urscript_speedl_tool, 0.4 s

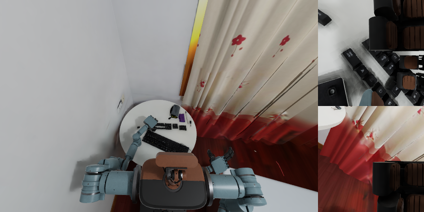R 488 1034 367, 1 62 78, -100 2 -1, 144, tips -79 -43 124, -125 -203 92, -100 -217 87, -14 -82 62, 6 -92 53. L -51 1149 679, -28 96 4, 24 3 97, 38, tips -73 77 105, -75 122 111, -54 139 112, -12 82 61, 8 92 54. Camera 1176, 1 77 64, 100 -1 0

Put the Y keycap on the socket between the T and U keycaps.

speedl(in_tool([0.000, 0.000, 0.000, 0.00, 0.00, 0.00]), a=5) # right
rq_move(2) # right
set_thumb([0.000, 0.000, 0.000]) # right
set_index([0.000, 0.000, 0.000]) # right
set_middle([0.000, 0.000, 0.000]) # right
set_ring([0.000, 0.000, 0.000]) # right
set_little([0.000, 0.000, 0.000]) # right
speedl(in_tool([0.007, -0.004, 0.000, 0.00, 0.00, 0.00]), a=5) # left
rq_move(187) # left
set_thumb([0.000, 0.000, 0.000]) # left
set_index([0.000, 0.000, 0.000]) # left
set_middle([0.000, 0.000, 0.000]) # left
set_ring([0.000, 0.000, 0.000]) # left
set_little([0.000, 0.000, 0.000]) # left
